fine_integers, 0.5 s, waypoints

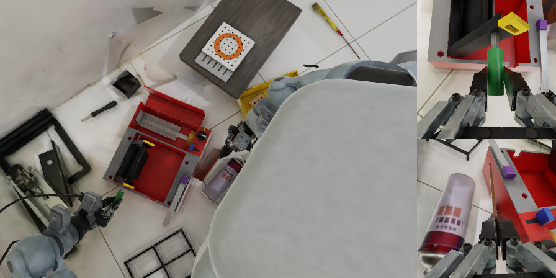R 169 -118 116, 25 77 -59, 95 -8 29, 4. L 357 162 183, -10 -59 -80, -96 -16 23, 19. Camera 113 39 1200, 11 -17 -98, -85 -53 0
16938,-11830,11641,-17168,-18191,-11429,435,35695,16239,18298,20056,-15815,4049,1855

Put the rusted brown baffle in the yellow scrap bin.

16739,-14126,14705,-17340,-18165,-11525,0,35755,16245,18322,20065,-15815,4069,0
